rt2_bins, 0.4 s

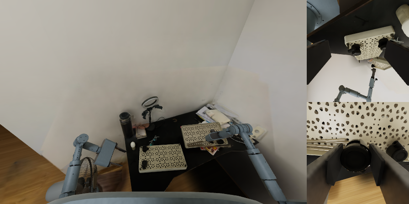R 521 -461 147, 42 -5 -90, 14 -98 12, 40. L 379 234 123, 5 -71 -71, 98 -9 15, 87. Base. Camera 22 0 875, 82 1 -57, 1 -100 -1

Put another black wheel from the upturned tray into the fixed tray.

0 150 107 91 130 122 122 255 128 128 128 128 128 128 2 128 128 128
